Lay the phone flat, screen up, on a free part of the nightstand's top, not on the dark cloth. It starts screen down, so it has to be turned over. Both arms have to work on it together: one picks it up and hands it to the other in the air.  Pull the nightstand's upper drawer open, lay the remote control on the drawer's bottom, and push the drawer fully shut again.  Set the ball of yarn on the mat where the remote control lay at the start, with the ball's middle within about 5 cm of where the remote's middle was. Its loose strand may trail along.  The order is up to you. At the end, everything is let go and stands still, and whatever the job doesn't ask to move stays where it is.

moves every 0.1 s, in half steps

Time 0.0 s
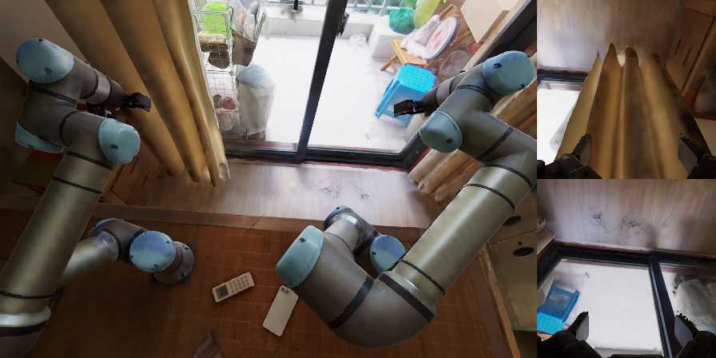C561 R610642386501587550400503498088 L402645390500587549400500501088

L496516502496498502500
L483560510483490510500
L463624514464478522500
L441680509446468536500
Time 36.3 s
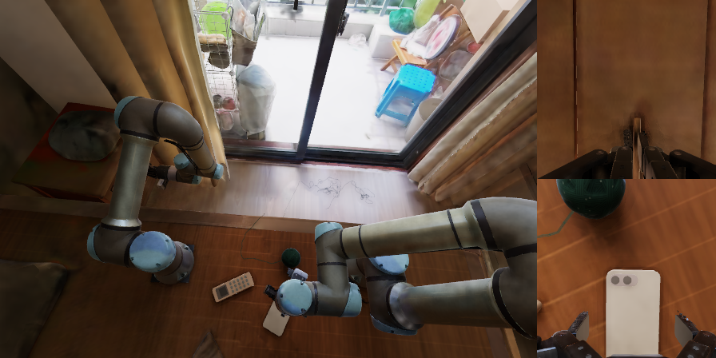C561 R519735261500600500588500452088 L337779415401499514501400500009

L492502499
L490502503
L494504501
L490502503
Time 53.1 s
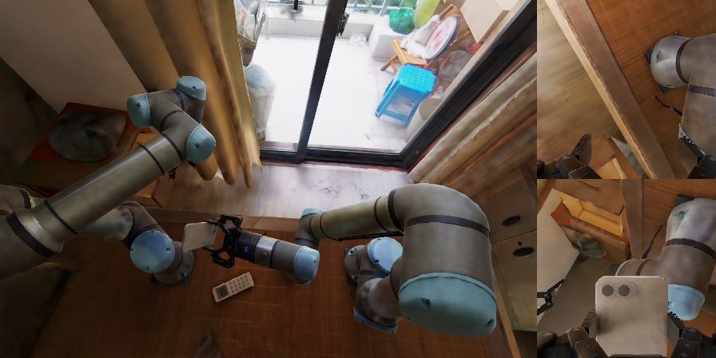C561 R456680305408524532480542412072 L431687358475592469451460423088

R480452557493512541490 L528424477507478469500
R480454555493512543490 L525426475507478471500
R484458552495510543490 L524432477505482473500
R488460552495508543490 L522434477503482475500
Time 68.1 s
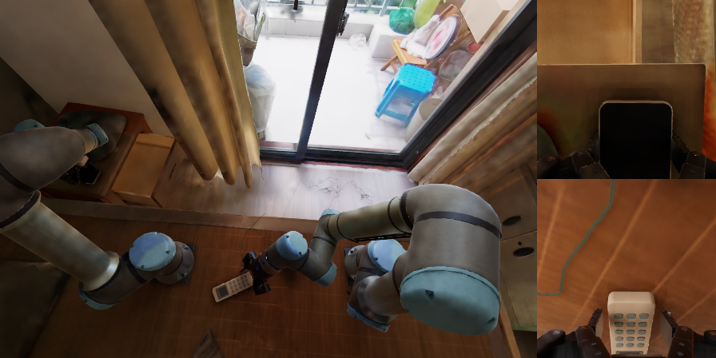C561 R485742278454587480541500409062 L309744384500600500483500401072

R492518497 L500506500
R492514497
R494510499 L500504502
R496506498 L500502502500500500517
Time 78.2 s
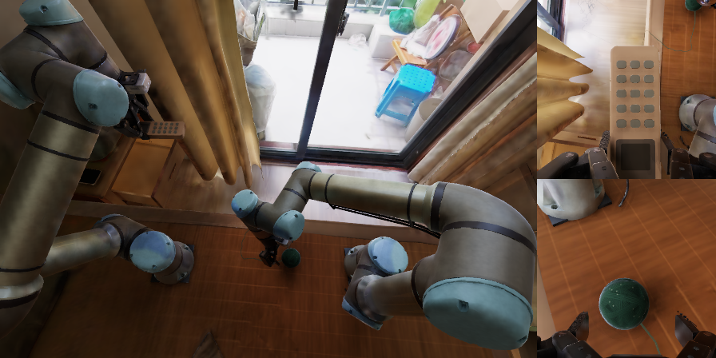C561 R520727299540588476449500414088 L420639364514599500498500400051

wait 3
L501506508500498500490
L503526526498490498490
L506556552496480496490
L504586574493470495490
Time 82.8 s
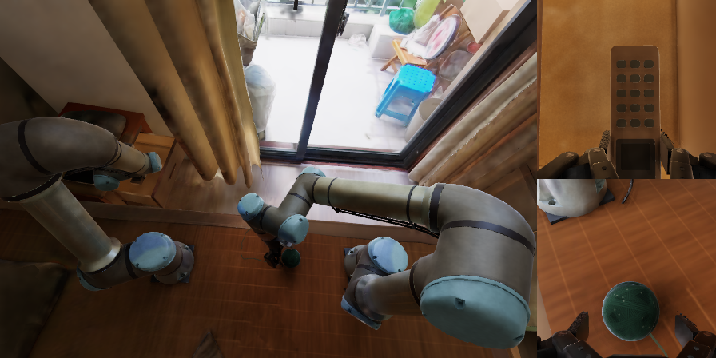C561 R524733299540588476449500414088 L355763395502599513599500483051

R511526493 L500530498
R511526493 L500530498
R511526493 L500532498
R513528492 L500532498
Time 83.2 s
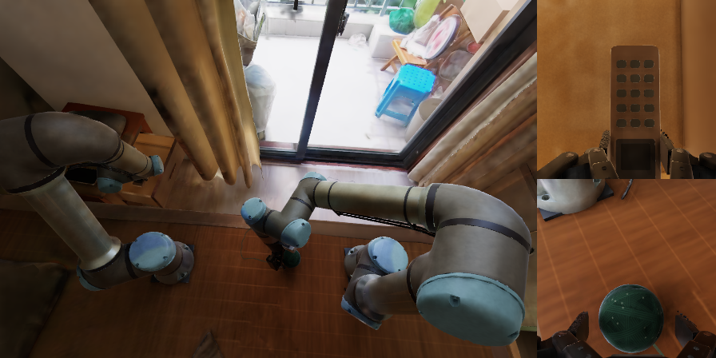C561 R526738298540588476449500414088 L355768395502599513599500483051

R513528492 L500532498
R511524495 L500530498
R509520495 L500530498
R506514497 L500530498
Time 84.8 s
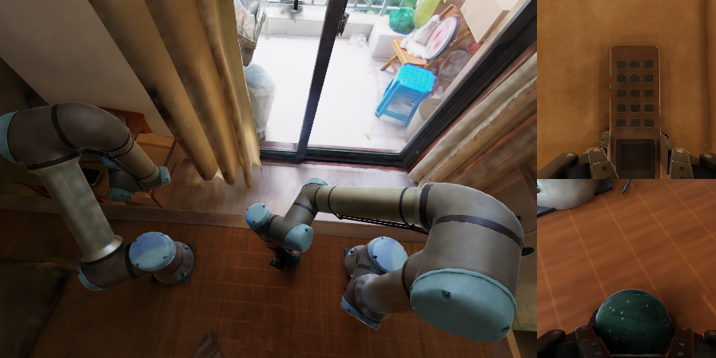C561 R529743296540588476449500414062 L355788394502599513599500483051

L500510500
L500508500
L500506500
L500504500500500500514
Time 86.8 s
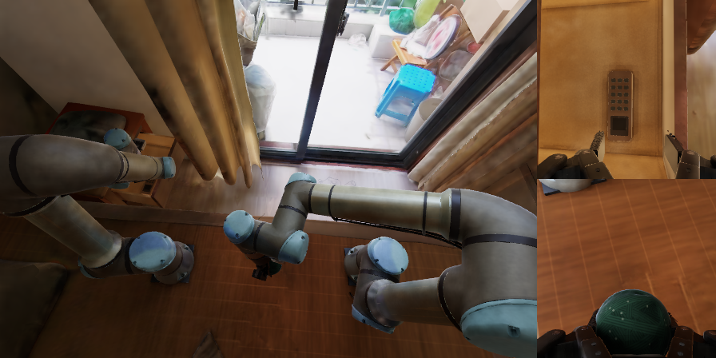C561 R508719288528595487466497406062 L366751393486598514597516484064

R477484489501494506490 L526486495500498518500
R477482491503494508490 L526484495500498518500
R473480489503494508490 L526484495500498518500
R473480491503494508490 L526482495500500518500
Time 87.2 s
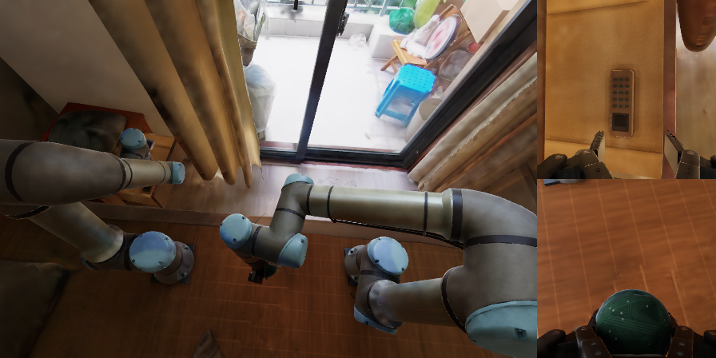C561 R504716286524596489470497405062 L371748392474596513595528485064

R475482491501494506490 L524484495500498516500
R477482491501494506490 L526484495500498518500
R475482489501492506490 L526484495500498518500
R475480489503492506490 L528484495500500518500
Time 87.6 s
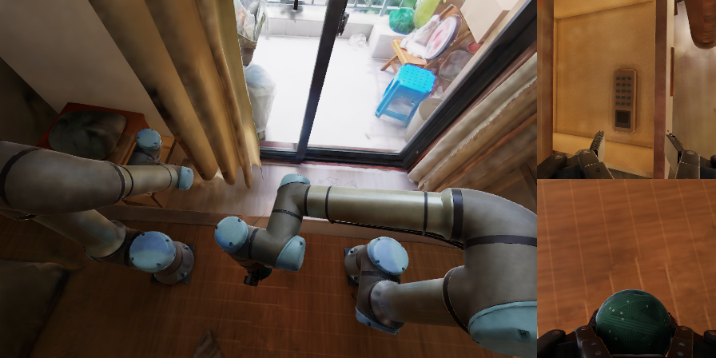C561 R500713284521597491474497403062 L375745391464592513591538486064

R473482489503492506490 L526482495500500518500
R477482493503494506490 L524484495500500518500
R475482493501494506490 L524484495500498518500
R477482493501494506490 L523486493500498516500
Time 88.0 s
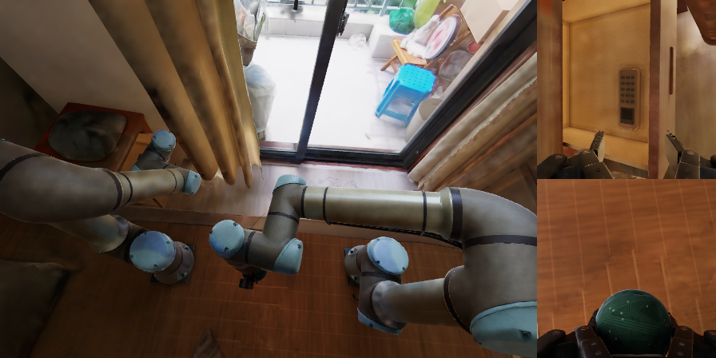C561 R495710282518598493478497402062 L380742390453587513586548486064

R475482491501494506490 L526484495500498516500
R479484490503494506490 L522484498502500516500
R479486490503496506490 L520486498502500514500
R481488492503496506490 L518488496501500512500
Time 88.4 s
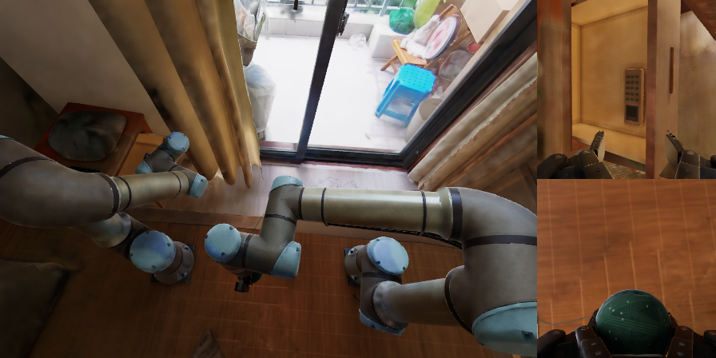C561 R492707281515599495481497402062 L384740390445583513582556487064

R483488494 L516490496499498512500
R485488496500496504490 L516490498499498510500
R487490495 L514492498501500510500
R487492495500496504490 L512492499501500508500
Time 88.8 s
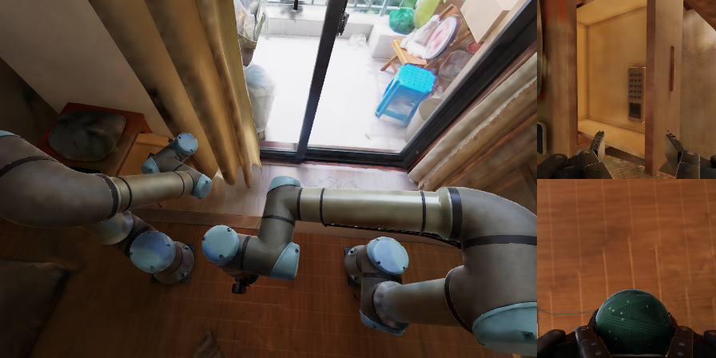C561 R489706280513599495483497401062 L386738389440579512578562487064

R487490495 L510492499501500508500
R490492497500496502490 L510492499499498506500
R492492497 L510494499501500506500
R492494497500496502490 L508494499501500506500
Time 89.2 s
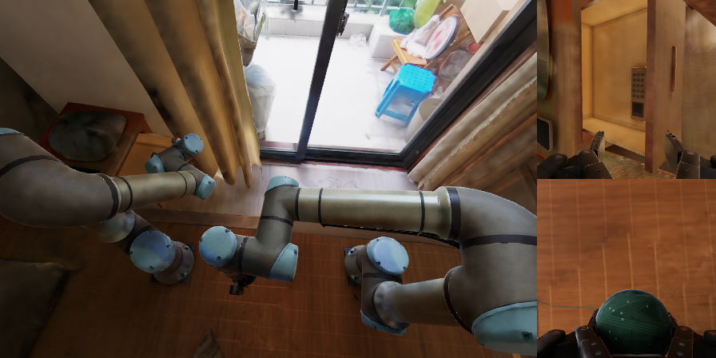C561 R488704279512599496485497401062 L388737389436576512575565488064

R492494497 L506496499
R492494497 L506496499498500504500
R494494499 L506496499
R496496498500498502490 L506496499500500504500
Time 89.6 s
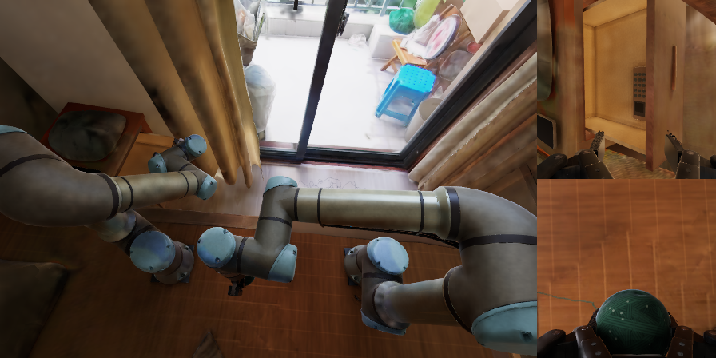C561 R486704279511599496486497401062 L389736389435575512574567487064

R496496498 L504496500
R494496497 L504496500500500504500
R496496496 L504498500
R494496499500500502490 L506498499500500504500
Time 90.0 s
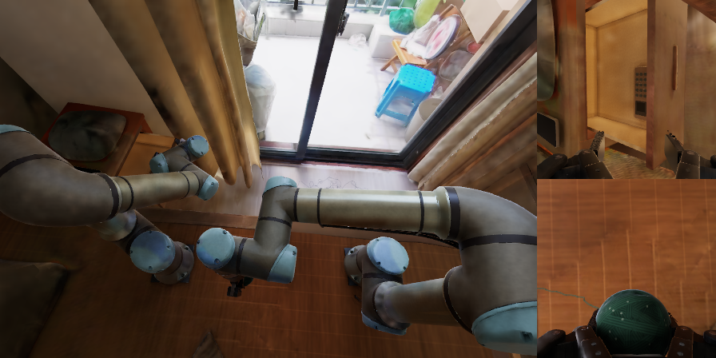C561 R486703278511599496487497401062 L390736389433573512572568487064

R496496498 L506498499
R494496499502498502490 L506496499500500504500
R496494498 L504496500500500504500
R494494499 L504496500
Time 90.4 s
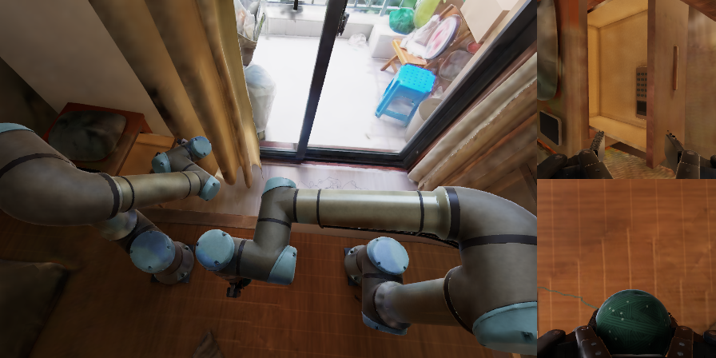C561 R485703278510599497488498401062 L391735389431572512571570488064

R494496499 L504498500500500504500
R496498498500500502490 L504498500
hold
hold
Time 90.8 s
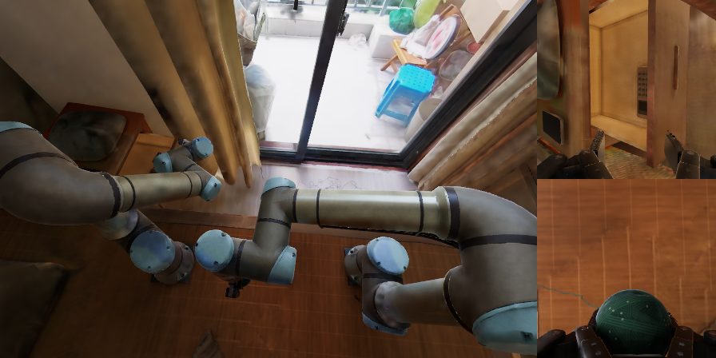C561 R484702278509600497488498401062 L391735388430571512570571488064

hold
hold
hold
hold
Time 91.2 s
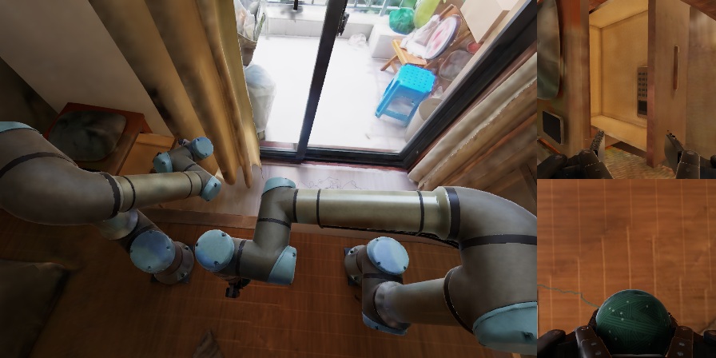C561 R484702278509600497488498401062 L391735388430571512570571488064

hold
hold
hold
hold
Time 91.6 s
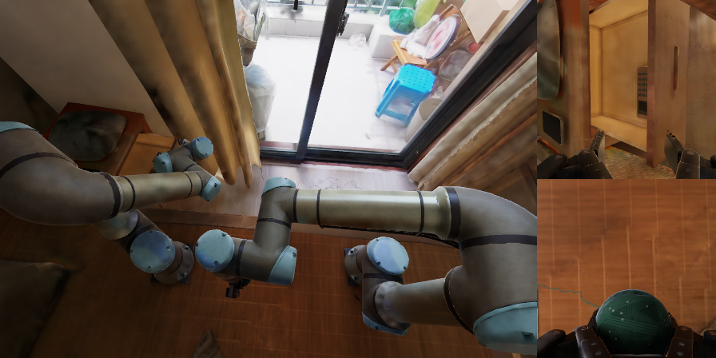C561 R484702278509600497488498401062 L391735388430571512570571488064

hold
hold
hold
hold
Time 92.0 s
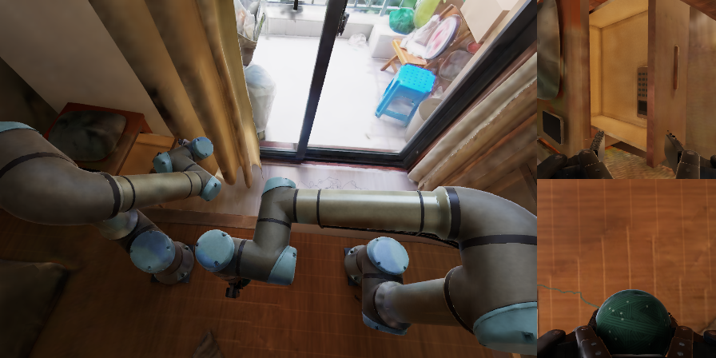C561 R484702278509600497488498401062 L391735388430571512570571488064

hold
hold
hold
hold
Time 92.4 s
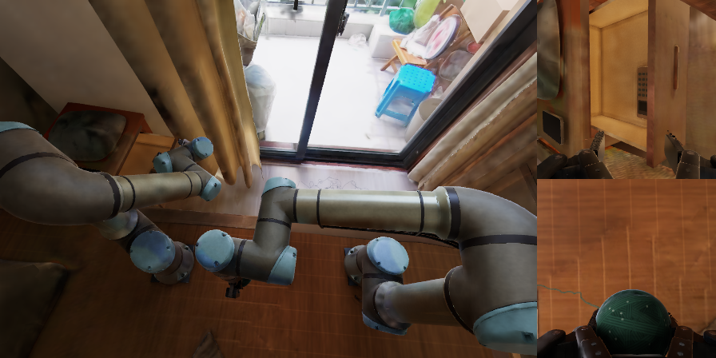C561 R484702278509600497488498401062 L391735388430571512570571488064

hold
hold
hold
hold
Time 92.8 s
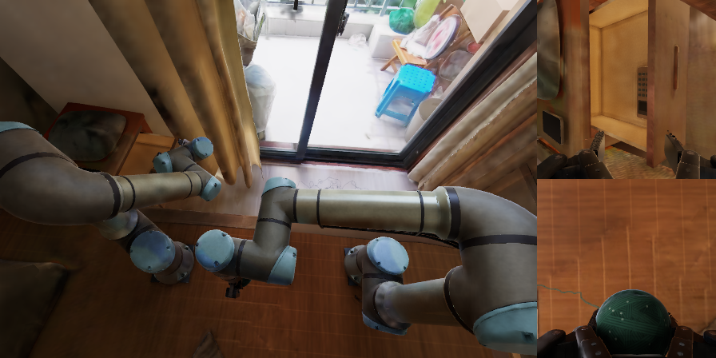C561 R484702278509600497488498401062 L391735388430571512570571488064

hold
hold
hold
hold
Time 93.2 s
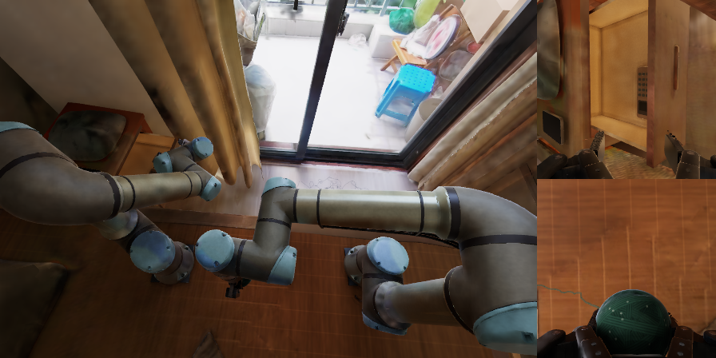C561 R484702278509600497488498401062 L391735388430571512570571488064

hold
hold
hold
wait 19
R492514499500498502490
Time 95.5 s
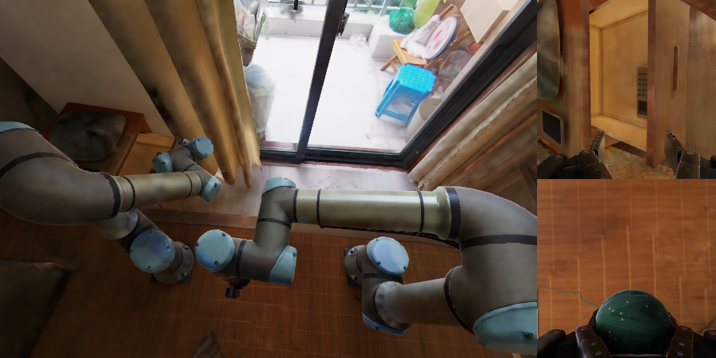C561 R484702278509600497488498401062 L391735388430571512570571488064

R473554495500494504490
R454606489501490508490
R450644482503488510490
R457652479503488510490
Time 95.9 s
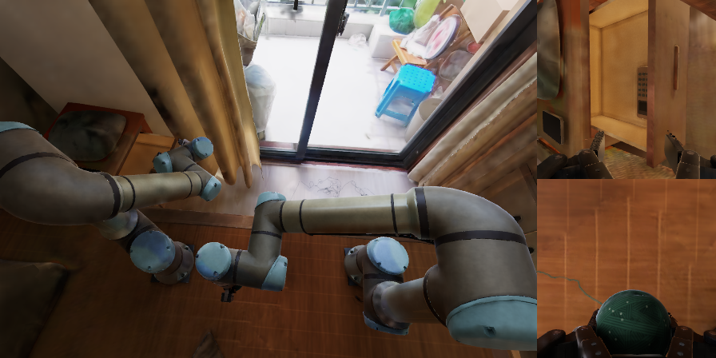C561 R477721276504600499493499400062 L391735388430571512570571488064

R471632479503488510490
R484590484503492506490
R495542491
R500512498
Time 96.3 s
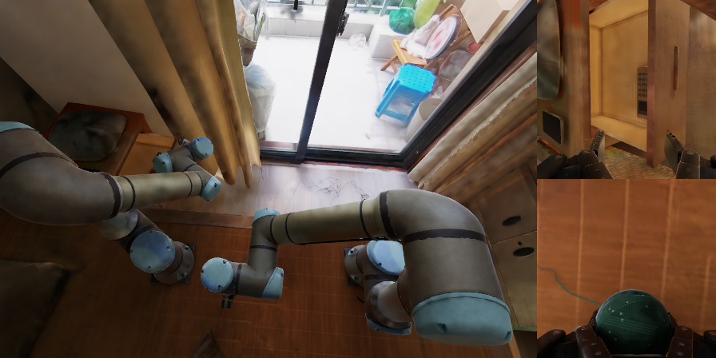C561 R474736273500600500498500400062 L391735388430571512570571488064

hold
hold
hold
hold
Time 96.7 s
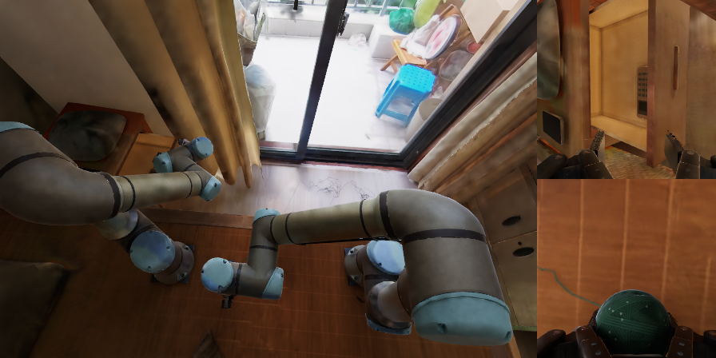C561 R474736273500600500498500400062 L391735388430571512570571488064

L502508502
L505532508
L510568513
L510598513
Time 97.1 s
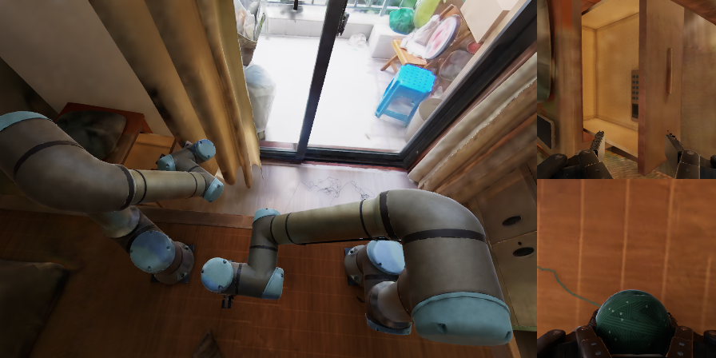C561 R474736273500600500498500400062 L393742390431571513570571488064

L505618508
L500626500
L493622493
L488608487
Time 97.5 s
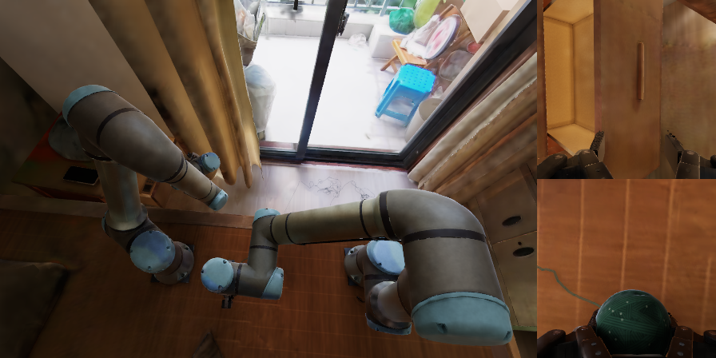C561 R474736273500600500498500400062 L393764391431571513570571488064

L486586483
L488556485
L493524493
L498506498
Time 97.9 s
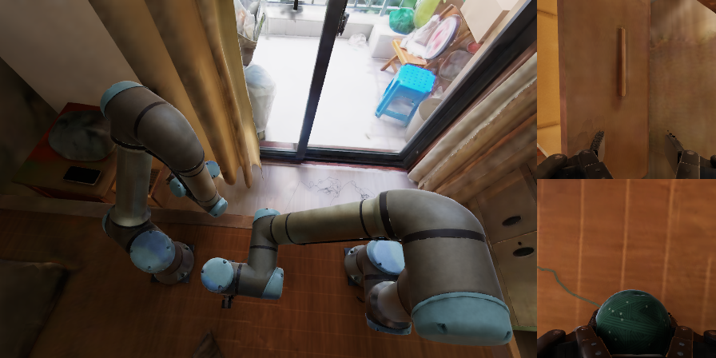C561 R474736273500600500498500400062 L392773389431571513570571488064

hold
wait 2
R500508500 L492500501
R500514500 L484500502
R500520500 L478500502
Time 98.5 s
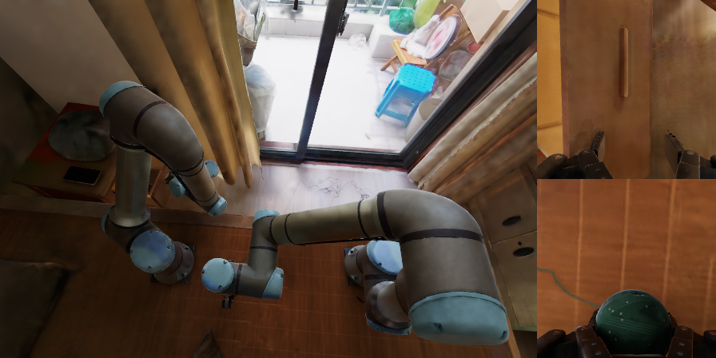C561 R474737273500600500498500400062 L390773389431571513570571488064

R498520500 L476500501
R498522500 L482500502
R500520500 L488500501
R500518500 L492500501
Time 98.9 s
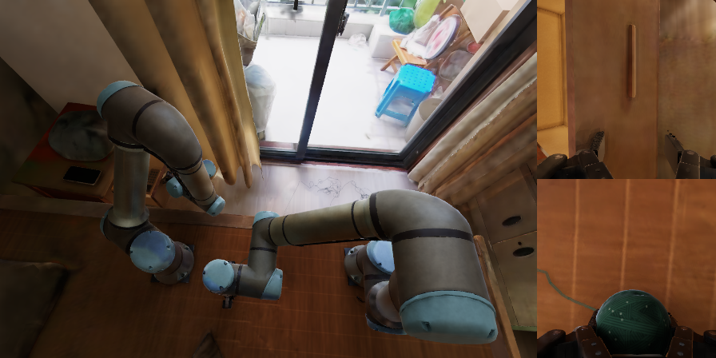C561 R474741273500600500498500400062 L387773389431571513570571488064

R500514500 L492500501
R500510500 L488500501
R500508500 L486502500
R500504500500500500519 L480502500
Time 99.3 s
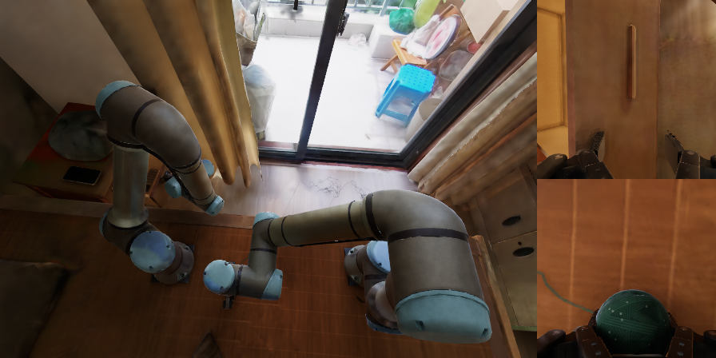C561 R474743273500600500498500400062 L385774390431571513570571488064

R500502500500500500519 L478500500
R500500500500500500519 L474500503
R500500500500500500511 L472500503
R500494500 L468500504
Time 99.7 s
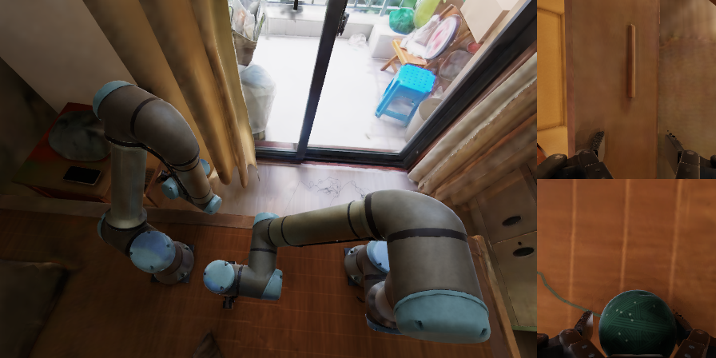C561 R474743273500600500498500400081 L381774391431571513570571488064

R500488500 L468500504
R498478500 L468500504
R496470500 L470500503
R498466500 L468500504
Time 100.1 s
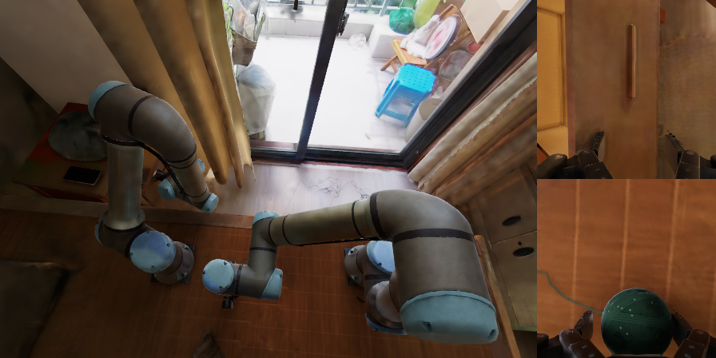C561 R474740273501600500498500400081 L375773391431571513570571488064

R498466500 L468500504
R498468500 L468500506
R498468500 L470500505
R498468500 L470500505
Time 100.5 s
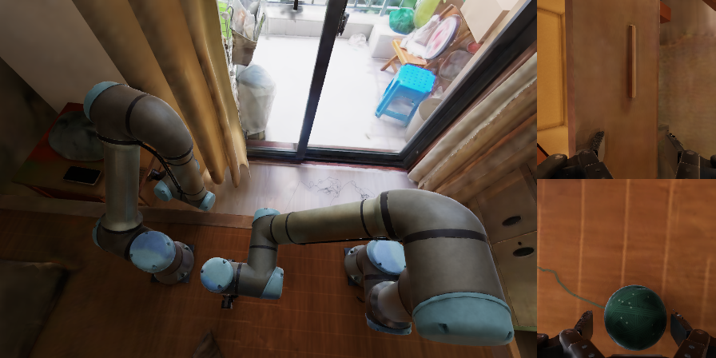C561 R474735273501600500498500400081 L370773392431571513570571488064

R498466500 L470500503
R498466500 L470500503
R498466500 L468502504
R498468500 L468502504
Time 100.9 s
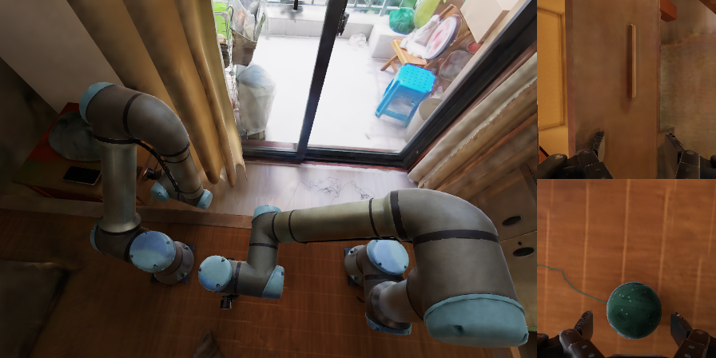C561 R474729273501600500498500400081 L364774393431571513570571488064

R498468500 L468500506
R498468500 L470500505
R498466500 L470500505
R498468500 L470500503
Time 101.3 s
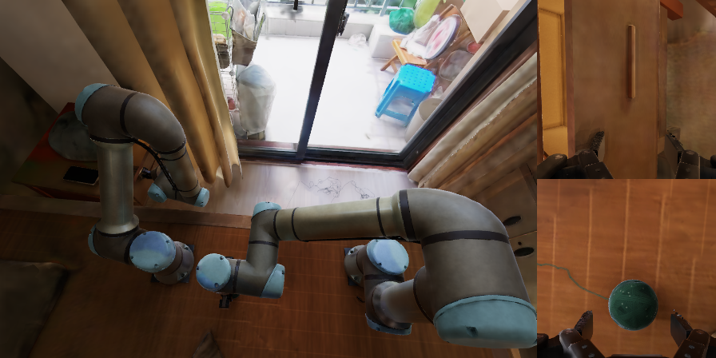C561 R474724273501600500498500400081 L359774394431571513570571488064

R498466500 L470500503
R498468500 L468500504
R498466500 L470500503
R498468500 L468500504
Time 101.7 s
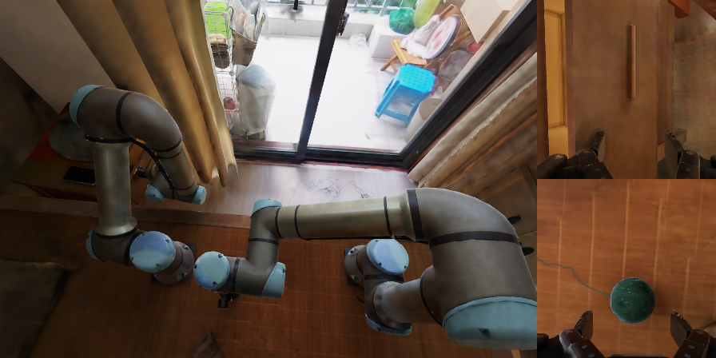C561 R474718273501600500498500400081 L354773395431571513570571488064

R498468500 L470500505
R498478500 L480500504
R498482500 L482500502
R498486500 L482500502
